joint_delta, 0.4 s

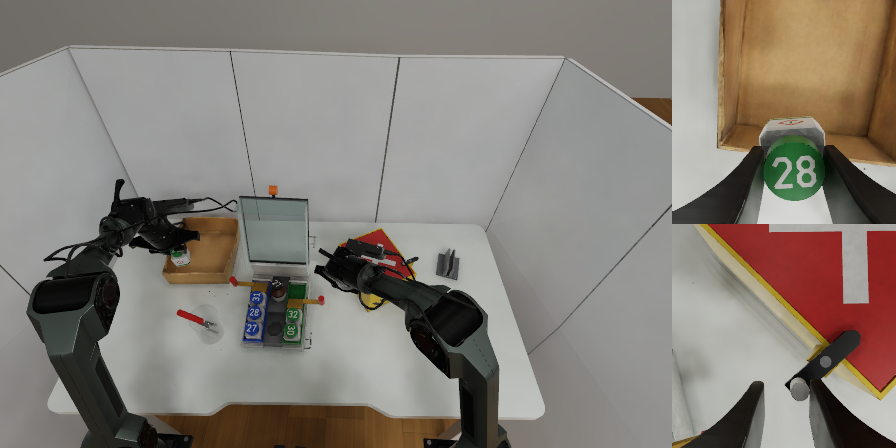R joints 39 115 -80 -29 50 75, 385 -92 123, 38 -12 -92, -30 -95 0, 25. L joints 10 116 -90 -2 53 1, 460 370 154, 28 0 -96, 13 -99 4, 33. Camera -103 -45 923, 65 -1 -76, 1 -100 2

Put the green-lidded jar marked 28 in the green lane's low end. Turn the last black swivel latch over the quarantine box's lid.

R454429524509532488510 L481335654471489521467
